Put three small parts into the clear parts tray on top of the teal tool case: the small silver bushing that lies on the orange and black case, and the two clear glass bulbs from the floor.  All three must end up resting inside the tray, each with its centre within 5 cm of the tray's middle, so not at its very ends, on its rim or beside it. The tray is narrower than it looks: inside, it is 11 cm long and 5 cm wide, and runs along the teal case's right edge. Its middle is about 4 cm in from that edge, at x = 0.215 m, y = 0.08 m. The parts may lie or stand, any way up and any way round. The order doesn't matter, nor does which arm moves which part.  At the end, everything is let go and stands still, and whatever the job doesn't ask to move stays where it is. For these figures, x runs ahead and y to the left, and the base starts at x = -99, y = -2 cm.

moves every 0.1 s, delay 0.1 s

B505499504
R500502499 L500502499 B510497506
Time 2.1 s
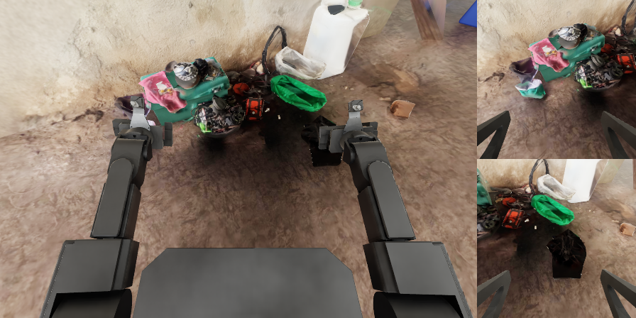C561 R579629350508552585599484501099e586607232 L437626349487549586598516506099e436607231

R500502499 B514496508
R499502499 L500502499 B518495509
R499502499 L500502499 B519494509
R499502499 L500502499 B520494510
B520494510
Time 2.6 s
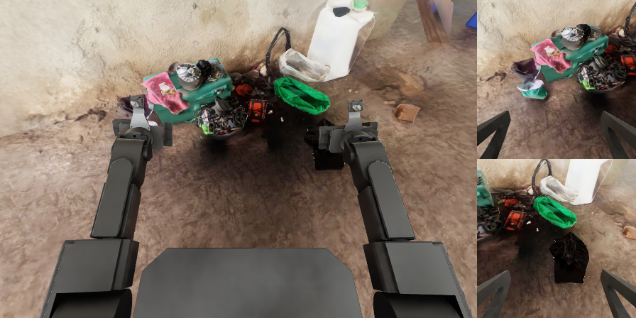C561 R574627352508552585599484500099e581606234 L433625353488549586599516505099e430606234

B520494510
B520494509
B520493509
B520493509
B520493510
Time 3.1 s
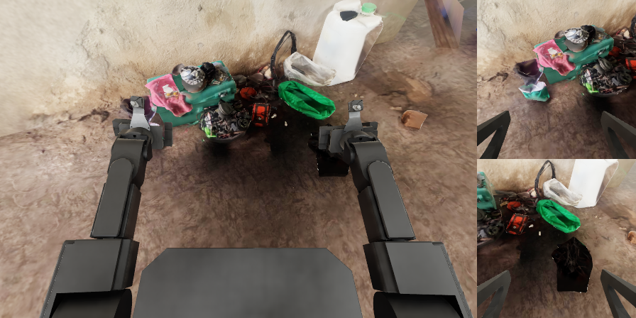C560 R576626354508552585599484500099e582604236 L434623355487549586599516505099e432604236

B520494510
B520494510
B520494510
B519494510
B519493510
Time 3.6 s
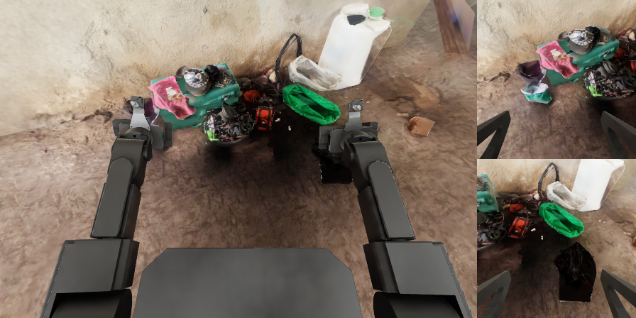C560 R574627351508552585599484501099e581606233 L432624351487549586598516506099e431606232

B519493509
B520493509
B520494509
B520494510
B520494510
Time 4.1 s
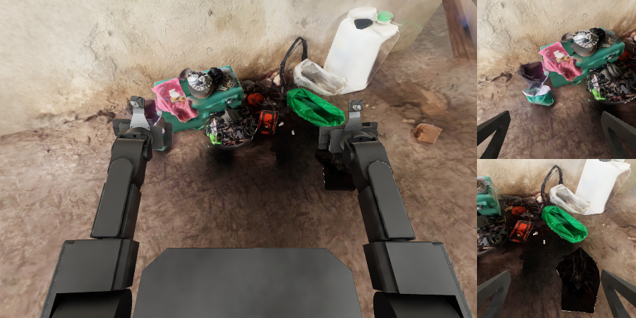C560 R576625354507552585599484501099e584604236 L434623353486549586598516506099e434604234

B520494510
B520494510
B520493510
B520493509
B520493509
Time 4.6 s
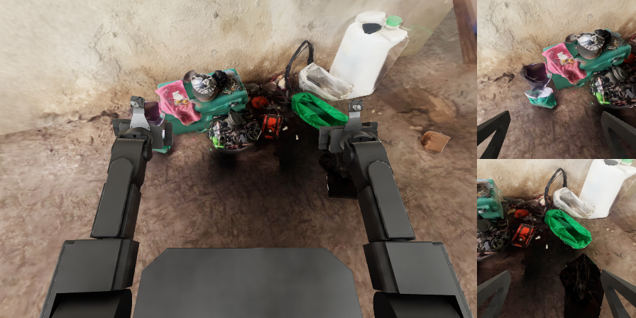C560 R574627352509552585599484500099e580605234 L433624353488549586599516505099e430605234

B519493509
B519494510
B519494510
B520494510
B520494510
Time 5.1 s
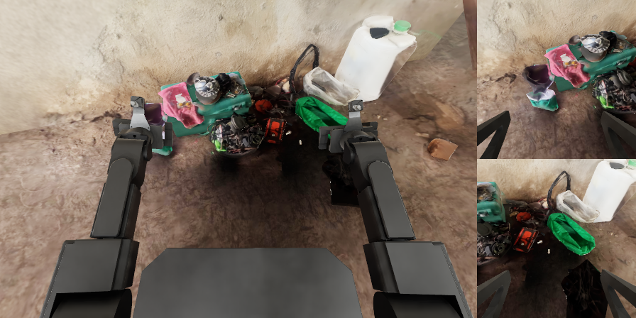C560 R580626353508552585599484500099e587604235 L439623353487549586598516505099e437604235

B520493510
B520493509
B520493509
B520494510
B520494510
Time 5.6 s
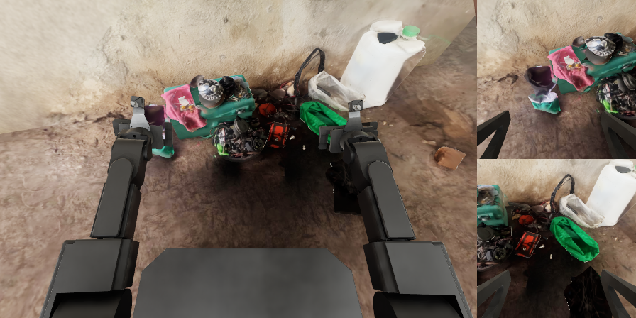C560 R571629353508552585599484500099e577608235 L429627353488549586599516505099e427608235

B519494510
B519493510
B519493509
B520493509
B520493510
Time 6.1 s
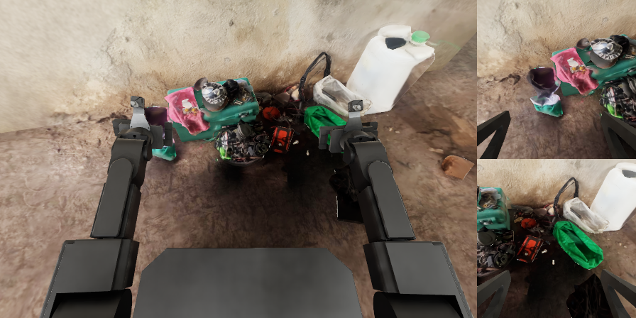C560 R573626354508552585599484500099e580604236 L432623354487549586598516505099e430604235

B520494510
B520494510
B520494510
B519493509
B519493509
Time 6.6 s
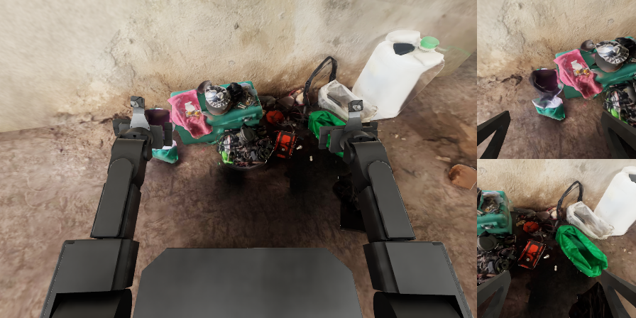C560 R576629354508552585599484500099e583608236 L434626355487549586599516505099e432608236

B519493510
B520493510
B520494510
B520494510
B520494509
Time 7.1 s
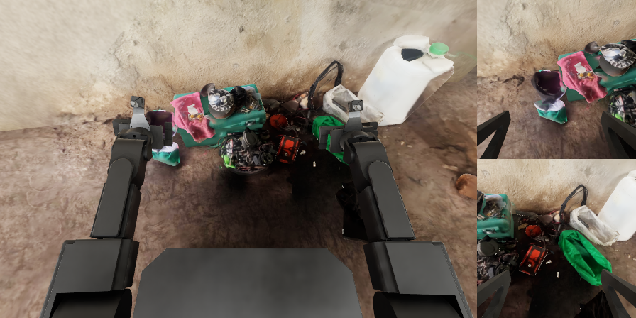C560 R576629350508552585599484500099e582608232 L434627351488549586599516505099e432608232

B520493509
B519493509
B519493510
B519493510
B519493510
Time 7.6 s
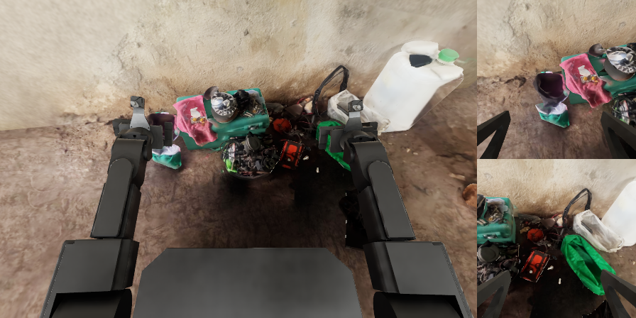C560 R575629352509552585599484499099e581608234 L434627354488549586599516504099e430608236

B520493510
B520493510
B520494509
B520494509
B520494509
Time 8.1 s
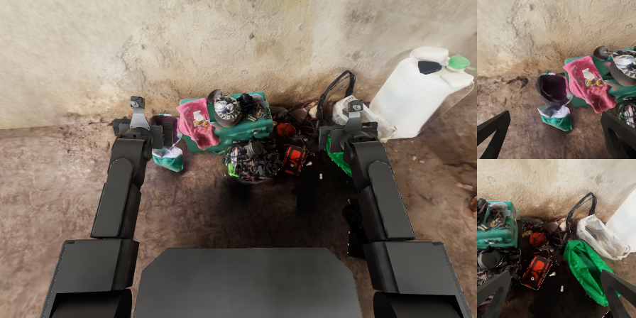C560 R577625351509552585599484499099e582604233 L435622353488549586599516504099e432604235

B519494510
B519494510
B519494510
B520494510
B520494510
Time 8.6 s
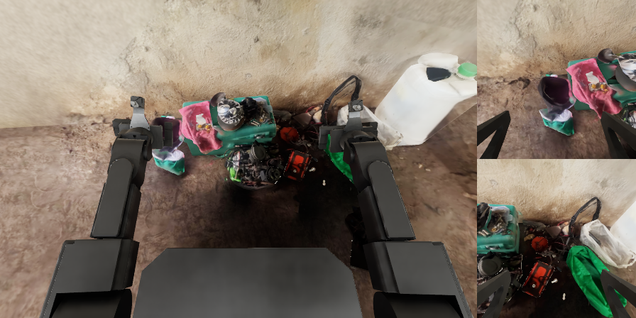C560 R574627354508552585599484500099e581605236 L433624354487549586598516505099e431605236

B520494510
B520494509
B520494509
B520494509
B520495510
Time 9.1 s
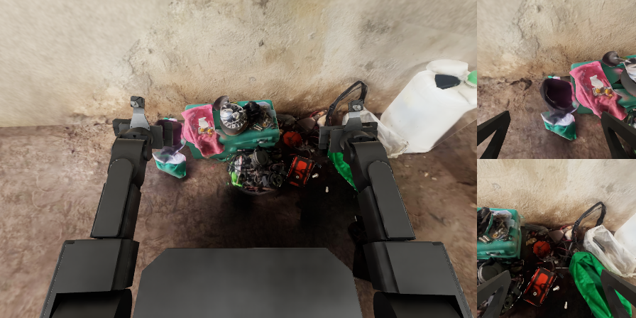C560 R580624352508552585599484500099e586602234 L438621353487549586599516505099e436602234

B520495510
B520495510
B520495510
B520495510
B520495510
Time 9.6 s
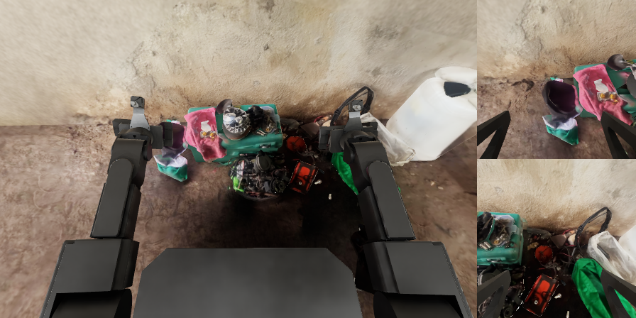C560 R575626353509552585599484500099e581604235 L434623354488549586599516505099e431604236

B520495509
B520495509
B520495509
B520495510
B520494510
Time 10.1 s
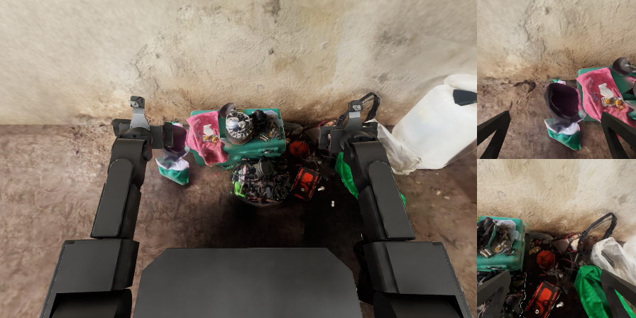C560 R575629351508552585599484500099e582607233 L434626352487549586599516505099e431608233

B520494510
B520494510
B520495510
B520495510
B520495509
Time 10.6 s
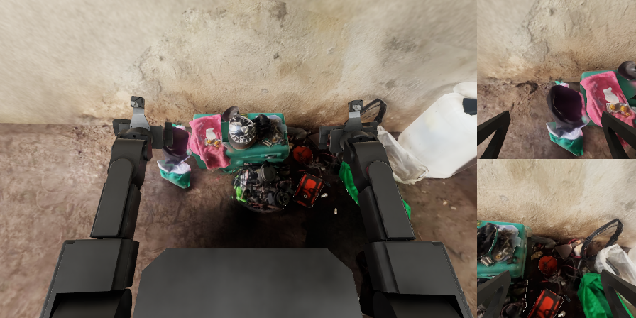C560 R578628354507552585599484501099e586606236 L437625353486549586598516506099e436606234

B520495509
B520495509
B520495510
B520495510
B515496507
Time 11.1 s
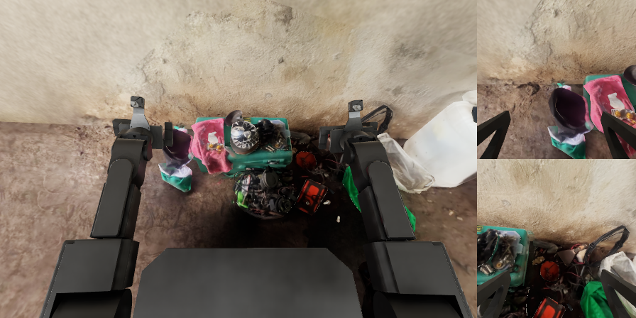C561 R576632351508552585599484501099e583610232 L434629350487549586598516506099e433610231

B511497504
B506499502
hold
hold
hold
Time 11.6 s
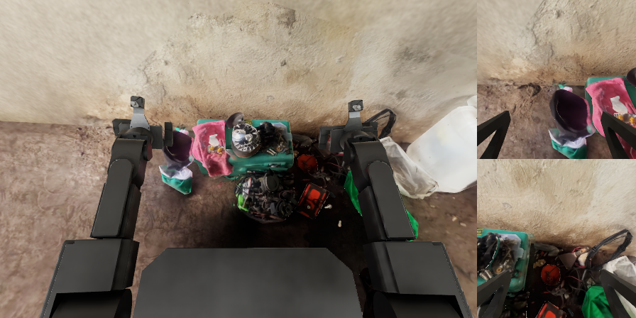C561 R576625349508552585599484500099e583603231 L435622350488549586599516505099e432604231

R505511499496501501500
R511523498491502502500
R516533498487502503494
R522533500487503503494
R525525502489504501500
R523528500488504502495
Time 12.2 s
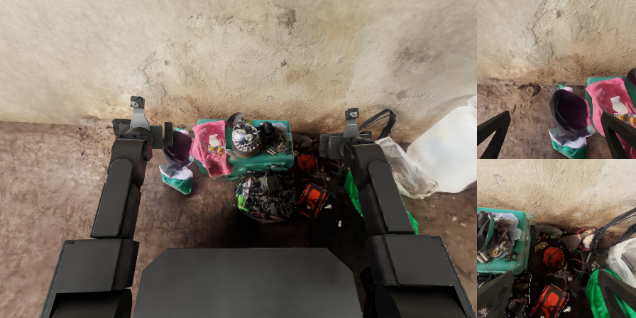C561 R580638347507567574599489501093e584603234 L435622350488549586599516505099e432604231

R521531499488504503495
R522529499489504502500
R522529499488503502500
R523531499487503503500
R523528500488504502500
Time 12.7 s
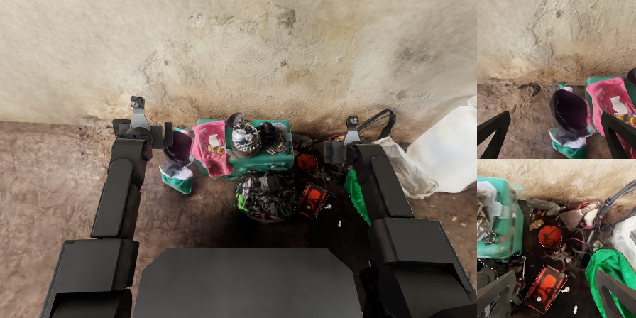C561 R587655346506583556600494499088e587600242 L435622350488549586599516505099e432604231

R524530498487504502491
R522533497487504503491
R522529497488504502500
R522530496487504502496
R522533496486504503500
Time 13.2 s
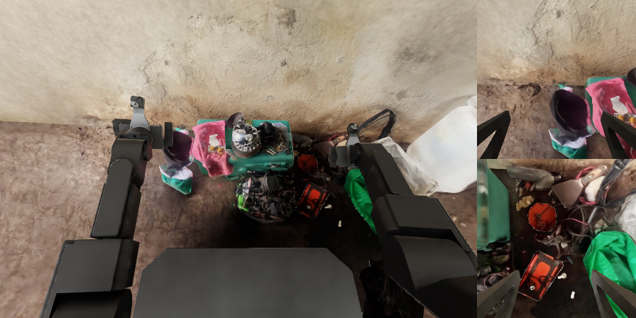C561 R595669344505593537600497495077e590594256 L435622350488549586599516505099e432604231

R520530496487504503500
R519529495487503502496
R513523491490502501500
R515509487486503502500
R513506486489502501500
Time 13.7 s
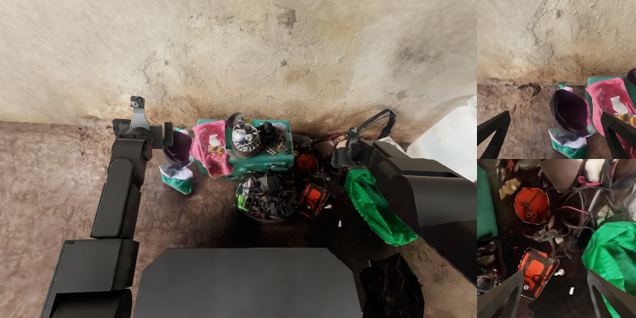C561 R600679344500598519600501492070e592583275 L435623350487550586599516505099e432604231

R513507497e506496511
R506511498e503501509
R502511497
R502508502
R502508502
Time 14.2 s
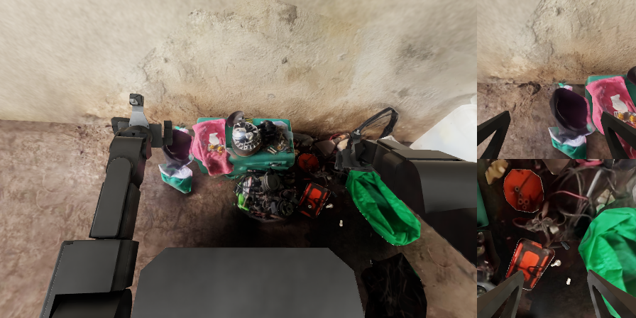C560 R601685345502599516600500490070e591584282 L433626353488550586599516504099e429609235

R506502502497501501500 L499498501
R507501502497501501500 L499498502
R508502506 L498497502
R507506502 L498497502
R504509500 L497496503
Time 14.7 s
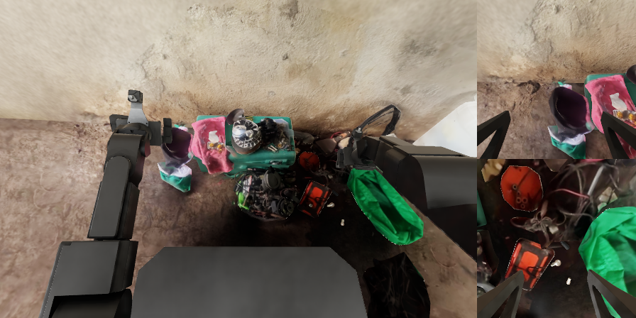C560 R603680344501599514600501490070e593579281 L435620350488551585599516505099e431606233

R510502498495502501495 L497496503
R510500498494502501495 L496495503
R511500506 L496494504
R506505505 L496495505
R503510500 L495494505
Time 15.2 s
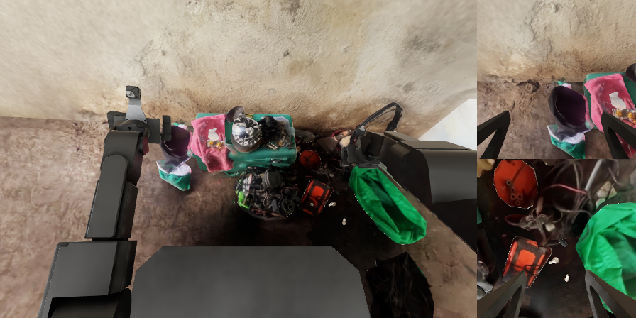C560 R605677345500600509599501489065e594577284 L436616352488551585599516504099e431606235

R503510500 L495495504
R503510500 L495495504
R503510500 L495495504
R508501498495501501500 L495494504
R509499499495501501500 L495494504
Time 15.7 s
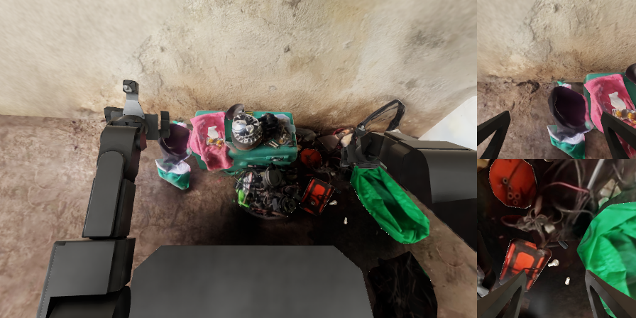C560 R606680341499600506599501489065e595579281 L436616349488551585599516504099e432608232

R509501506 L495494504
R503508503 L496494504
R500511500e500516496 L495494504
R500512500e500516495 L495494504
R500511503 L495494503
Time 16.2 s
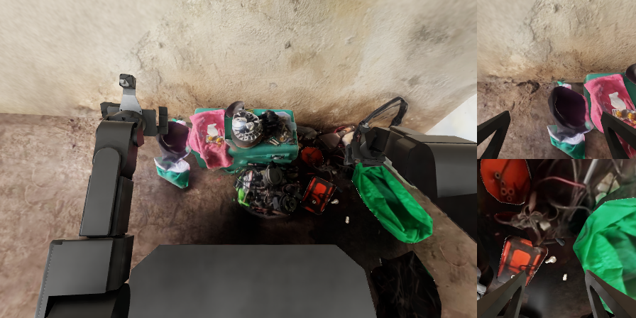C559 R603671346499600504599501489065e592572286 L432606351487551585599516505099e428603235

R504504499497501501500 L495494504
R504504498497501501500 L495495504
R505506502 L495495503
R504507503 L496493503
R502508503 L496493504
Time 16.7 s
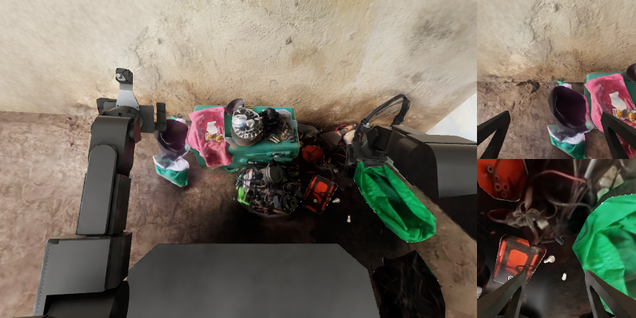C560 R610674347499600500599501488065e598575288 L438606356488551585599516504099e431606241

R502508503 L496493504
R502508502500501501500 L495495503
R505502500496501501495 L495495503
R505503499496501501495 L495494503
R503507503e502512499 L496495503
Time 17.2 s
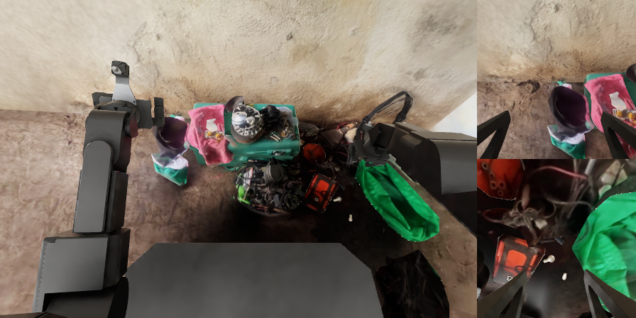C560 R610673345498600498599502487061e598575287 L437604352488551585599516505099e431607239

R500513499e500516496 L496495503
R499513500 L496496503
R502509497498500500500 L495496504
R502510496 L495496503
R502510499 L495495503
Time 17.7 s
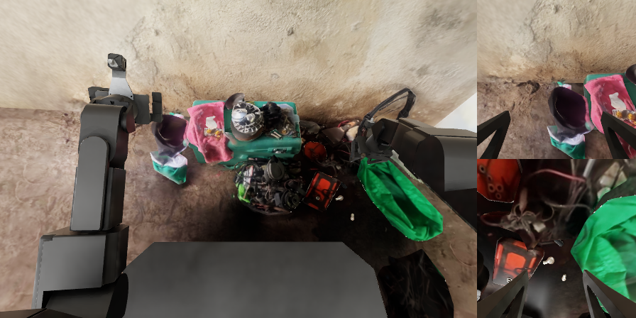C561 R609671340497600496599502487060e597575281 L434601345487551585599516505099e429607233

R501511498 L496493503
R503507498498500500500 L496493503
R502506499 L496493502
R503508501 L496494503
R502505502499500501500 L495494503
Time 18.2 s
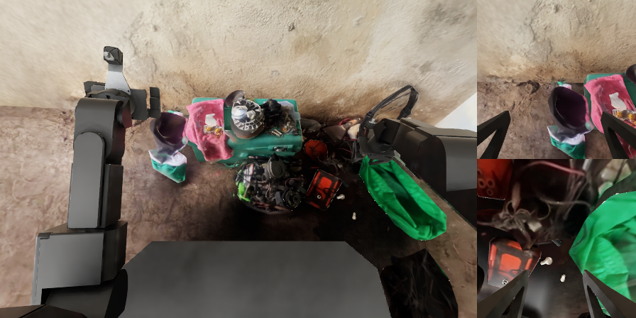C560 R613668343497600494599502485060e600572286 L439594353489551585599516503099e431604243

R502505502 L496494503
R503506503 L495494503
R502506500498501500500 L496495502
R500508499 L496496502
R501505502 L496494502
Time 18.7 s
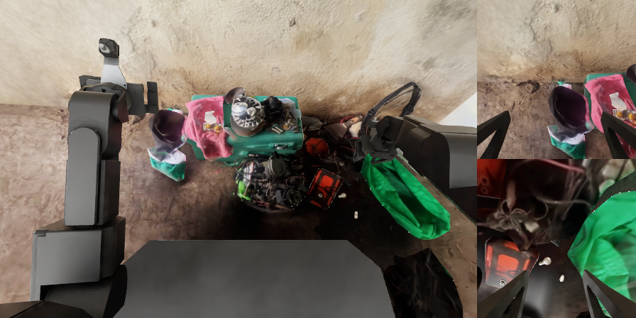C561 R611666341496600491599503486060e598571284 L435591350488551585599516504099e428604241

R501507501 L496494502
R503505500498501500500 L496494502
R503506500 L496493503
R503505503499501501500e502510501 L495494503
R502508501e501512499 L496498502
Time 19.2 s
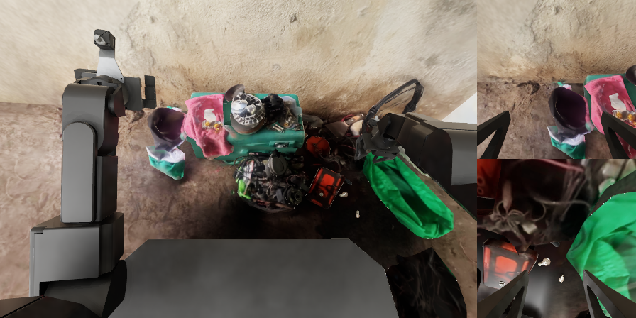C561 R612665339495599488599503484060e598571284 L436588350489551585599516503099e427604243

R503508502500500500500 L496497502
R502508503 L496497502
R501507504 L496497502
R501503504 L496496502
R501500504 L496495502
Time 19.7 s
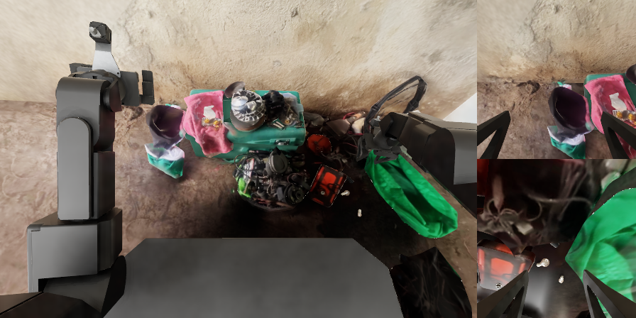C560 R608668341495599487599503485060e596573285 L431588350488551585599516505099e424606244

R502499504 L496494502
R502498503 L496492502
R501498503 L496492502
R501499503 L496492502
R500500502 L496493501
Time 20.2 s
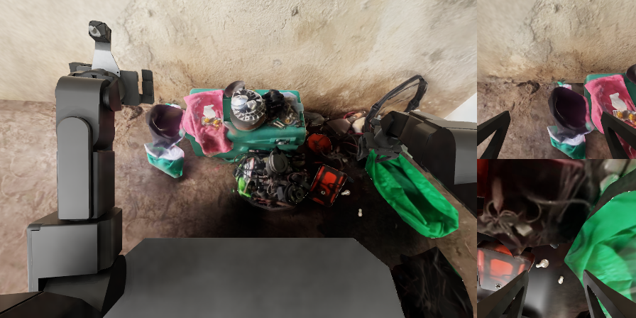C560 R609666341495599487599503485060e596573285 L431587350488551585599516505099e424606244

L496493501
L497495501
L498496501
L498496501
L498497501
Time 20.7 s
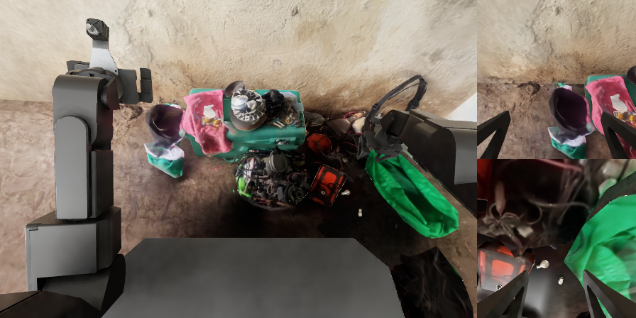C560 R609666342495599488599503485060e596573285 L431586350487550586599516505099e423606244

L499499501
hold
hold
R502501499500501499500e500501500
R508502498500502498500e502504496
R518504495501503495500e505508490
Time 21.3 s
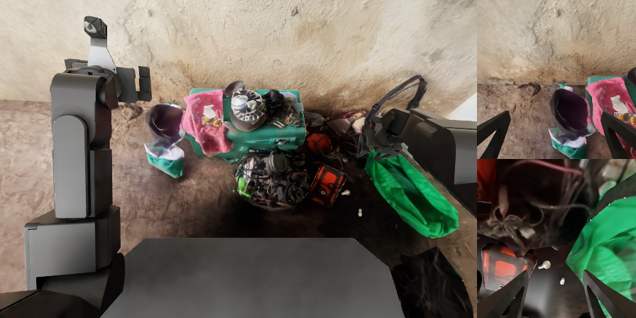C560 R610665343498599488599501485060e596574283 L430585350487549586598516505099e423605245

R522504493503508496500e508513483
R523504490505510497500e512517476
R536504482502504489500e514519470
R539499482503502486500e516518467
R529492489506505491500e517516465
